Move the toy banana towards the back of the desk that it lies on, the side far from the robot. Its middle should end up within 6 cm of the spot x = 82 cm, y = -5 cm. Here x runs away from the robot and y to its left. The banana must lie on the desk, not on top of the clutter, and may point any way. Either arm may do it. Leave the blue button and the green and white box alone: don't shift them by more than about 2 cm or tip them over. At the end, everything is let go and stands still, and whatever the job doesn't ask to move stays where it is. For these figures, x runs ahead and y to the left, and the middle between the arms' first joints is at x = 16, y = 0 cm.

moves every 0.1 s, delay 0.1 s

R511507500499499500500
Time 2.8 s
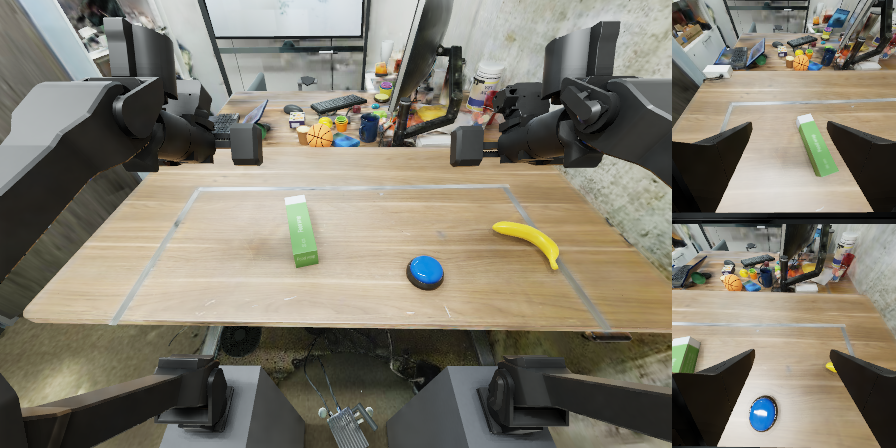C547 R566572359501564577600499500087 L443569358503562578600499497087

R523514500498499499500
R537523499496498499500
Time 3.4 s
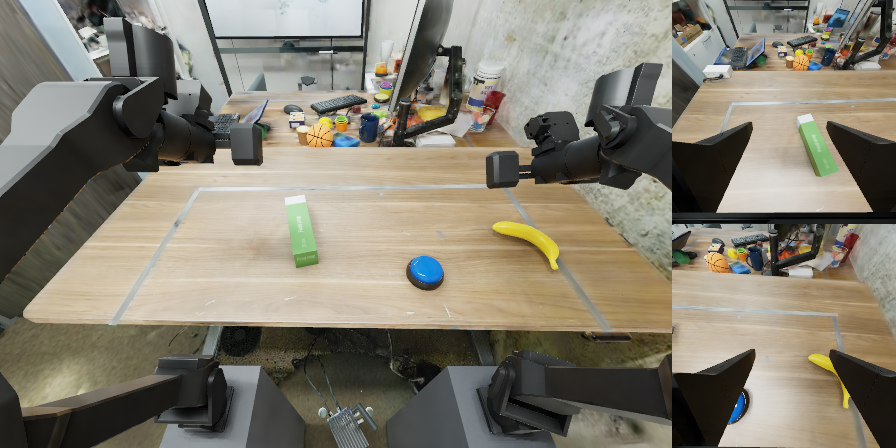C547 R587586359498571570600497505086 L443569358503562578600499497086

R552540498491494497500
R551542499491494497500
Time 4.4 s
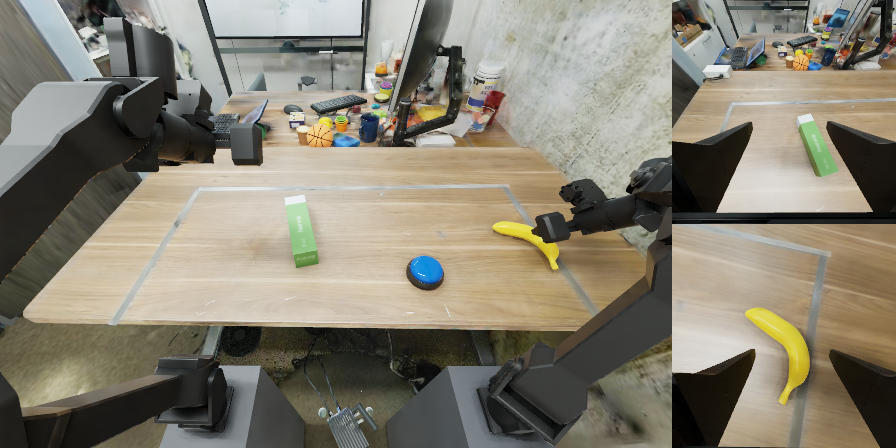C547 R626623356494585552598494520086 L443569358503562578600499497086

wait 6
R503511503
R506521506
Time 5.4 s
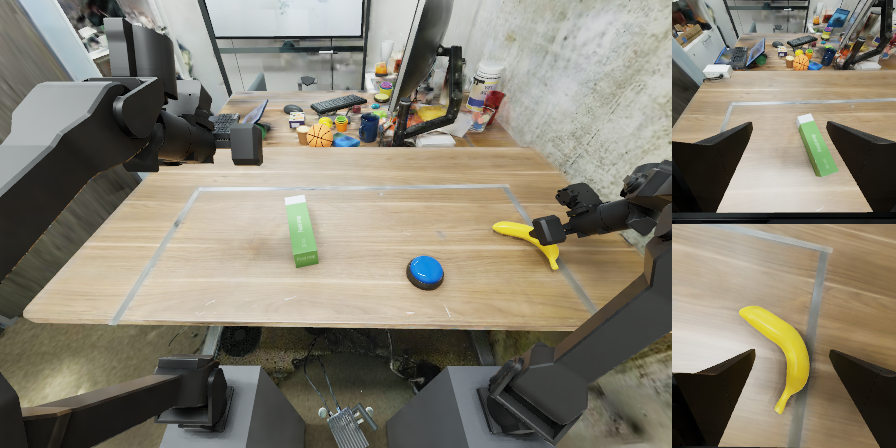C547 R627628358495585552598494520086 L443569358503562578600499497086

R506524506
R504519504
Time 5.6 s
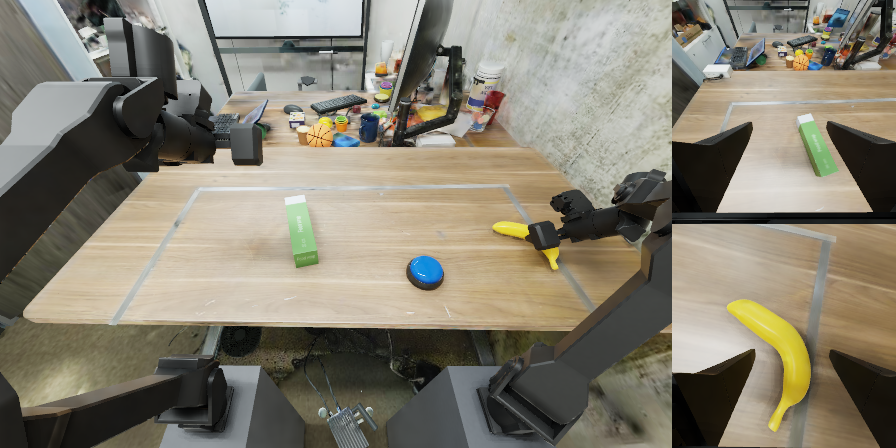C547 R629634359494585552598494520086 L443569358503562578600499497086

R503513503
R502510502
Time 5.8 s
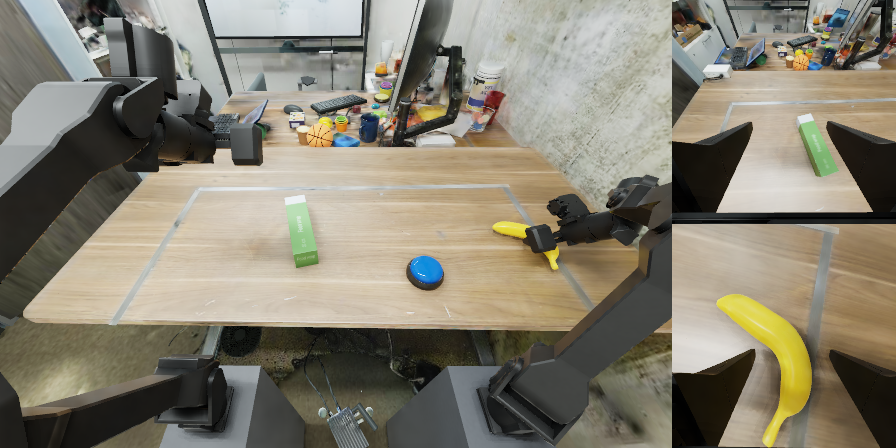C547 R629637360494585552598494520086 L443569358503562578600499497086

R501505501
R500502500
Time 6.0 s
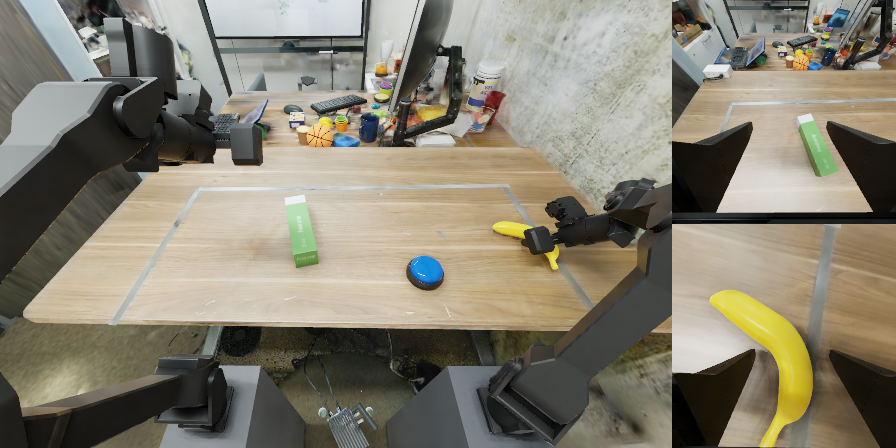C547 R630639360494585552598494520086 L443569358503562578600499497086

hold
hold
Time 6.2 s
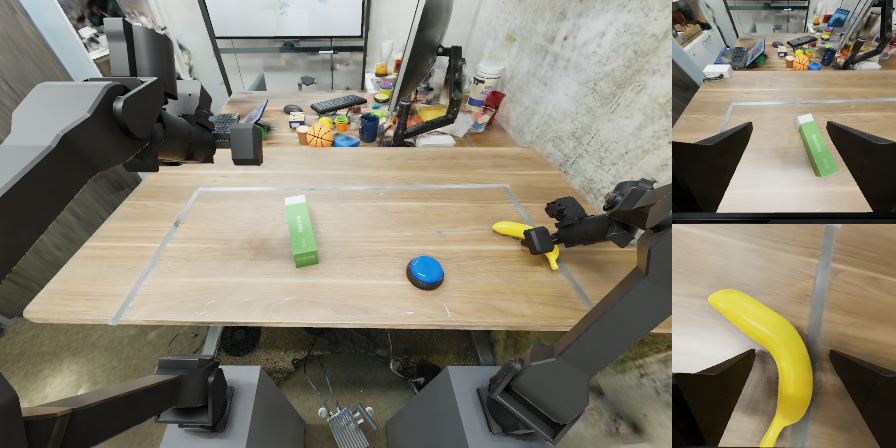C547 R630639361494585552598494520086 L443569358503562578600499497086

R500501500500501500460
R500501500500501501460
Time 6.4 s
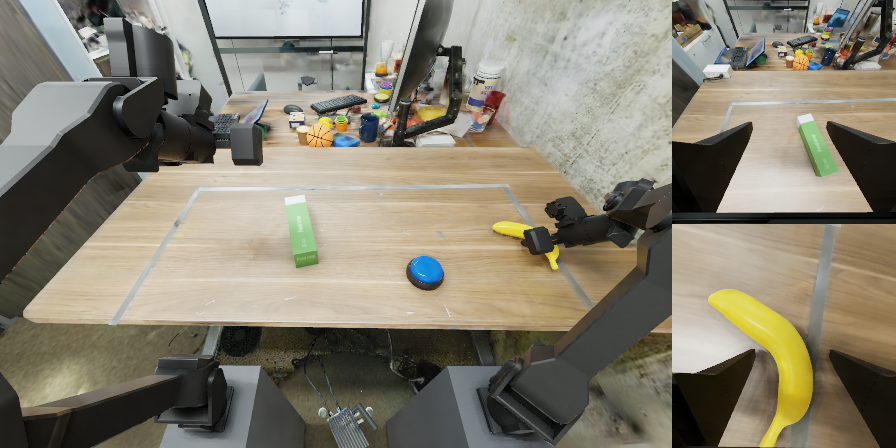C547 R630639360494585552598494520079 L443569358503562578600499497086

R500500500500500501460
R500500500500500500460
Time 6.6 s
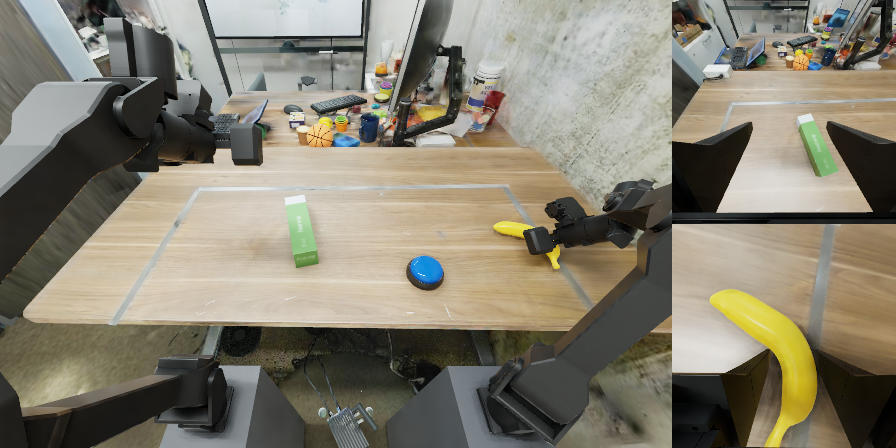C547 R630639361494585552598494520043 L443569358503562578600499497086

R500500500500500500465
R500500500500500500468
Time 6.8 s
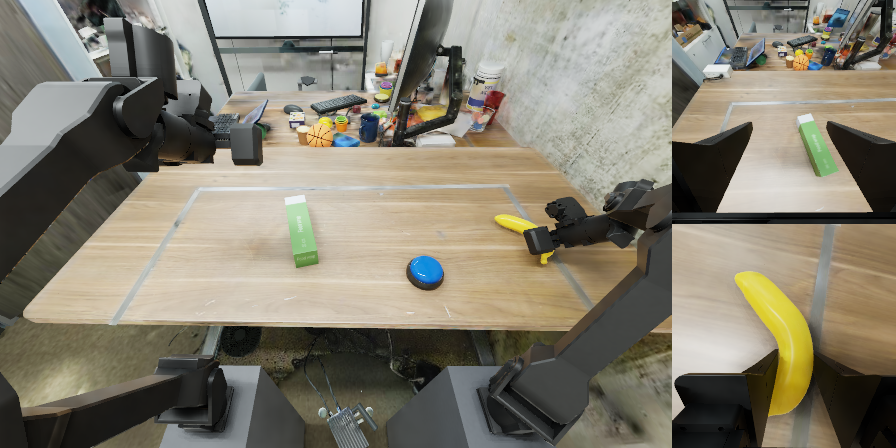C547 R630639360494585552598495520031 L443569358503562578600499497086

R501500500500500500470
R499500500500500500470
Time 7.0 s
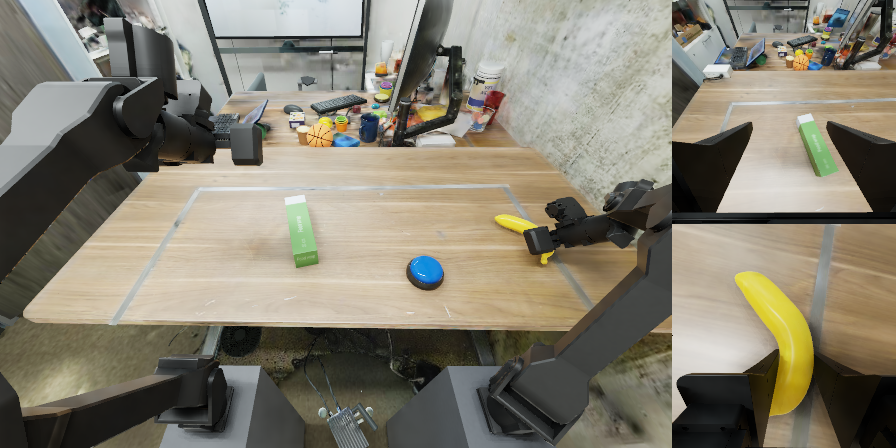C547 R630639360494585552598495520030 L443569358503562578600499497086

R500500500500500500470
R500495500
R499491501
R490484506
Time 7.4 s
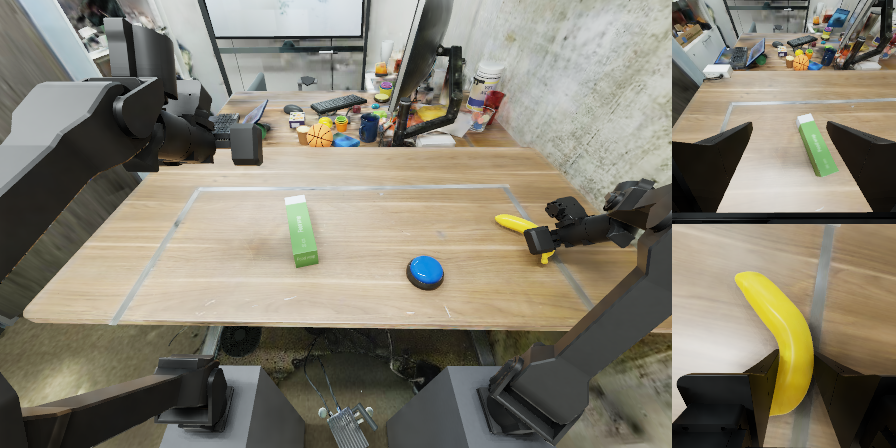C547 R630638360494585552598495520030 L443569358503562578600499497086

R484480510
R472479517
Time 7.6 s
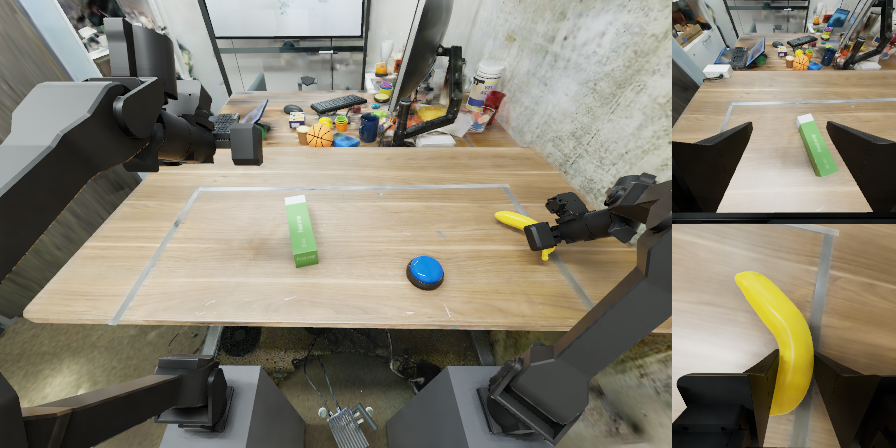C547 R628635362494585552598494520030 L443569358503562578600499497086

R464481521501500500490
R453483528502499500490
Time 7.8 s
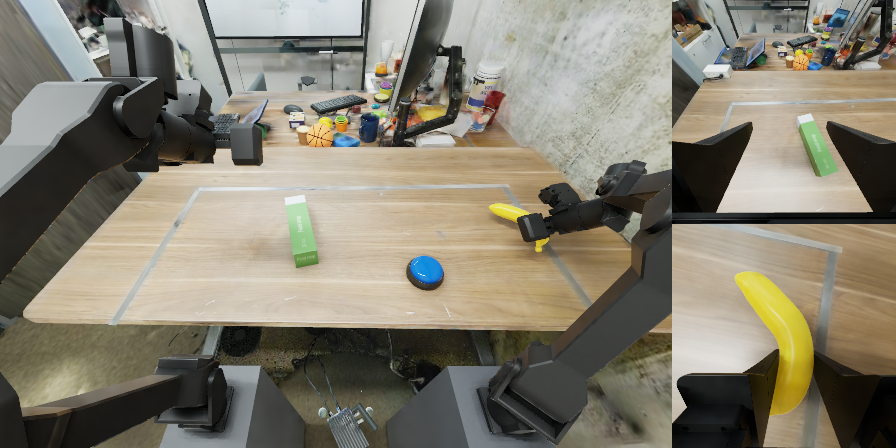C547 R622631366494585552598494520030 L443569358503562578600499497086

R447484531503499501490
R443488533
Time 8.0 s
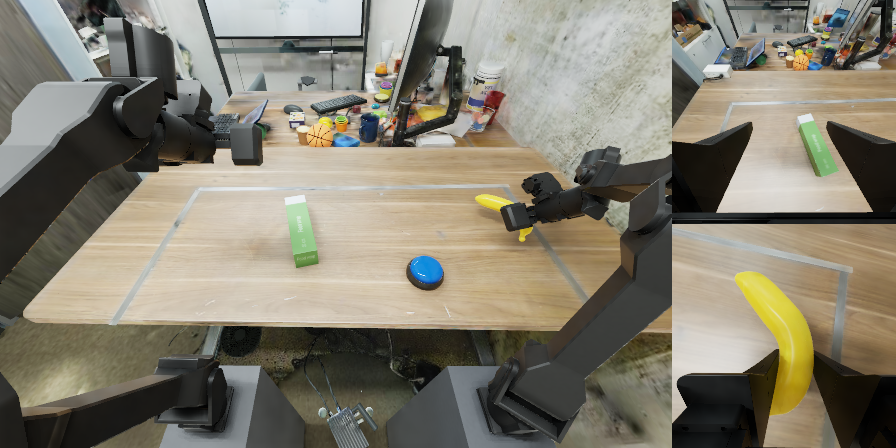C547 R612627372494584553598494521030 L443569358503562578600499497086

R443489534503499500490
R442492535503498500490
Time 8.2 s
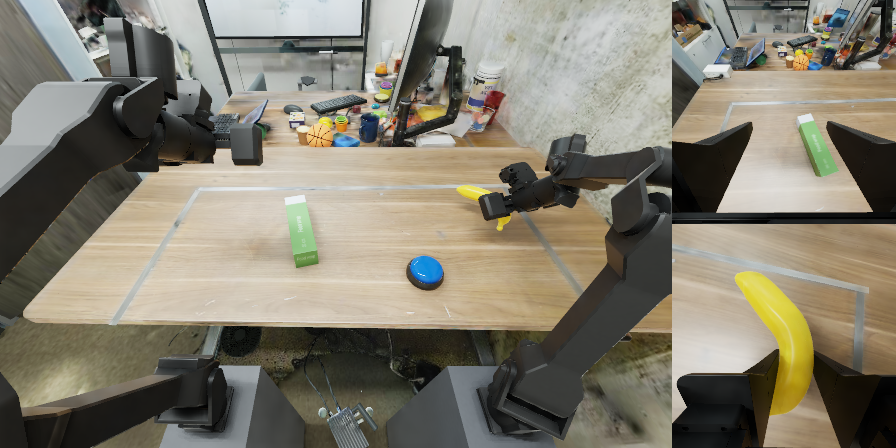C547 R600625378493584554597494521030 L443569358503562578600499497086

R442494536503498500490
R442497535503498501490
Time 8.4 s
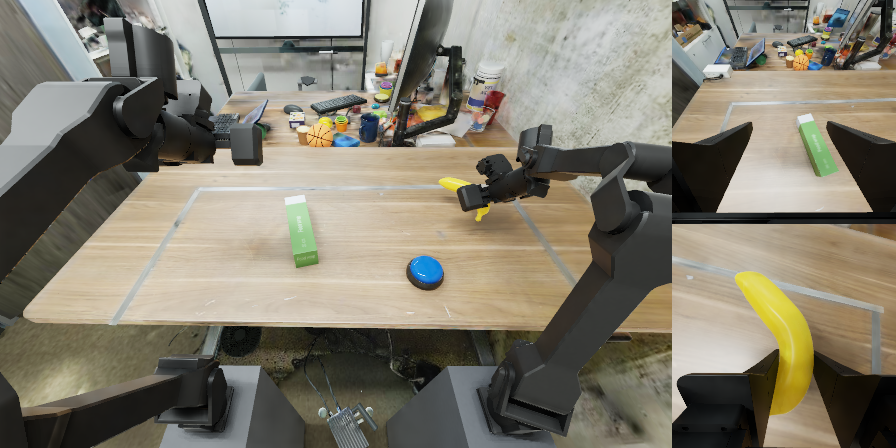C547 R589624386493583556597493523030 L443569358503562578600499497086

R443498535503499501490
R443500536503499500490
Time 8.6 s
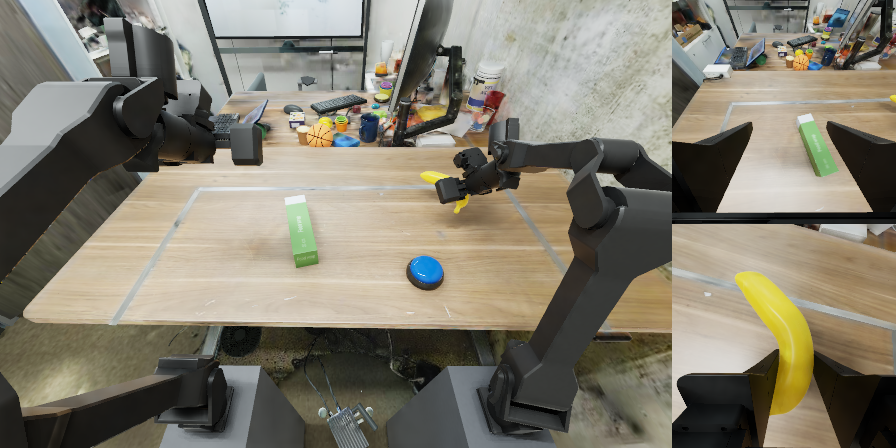C547 R577623393492581557597492524030 L443569358503562578600499497086

R443502536503499500490
R443504536503498500490
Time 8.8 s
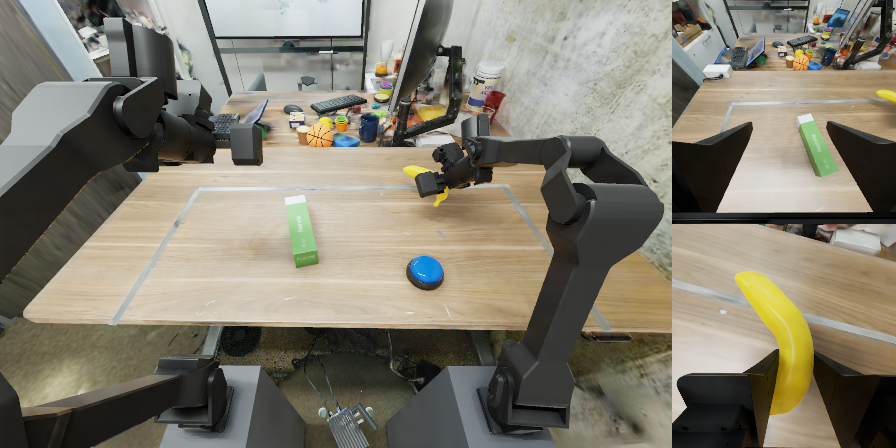C547 R566624400492580559597492525030 L443569358503562578600499497086

R443506536503498501490
R444508536503499501490
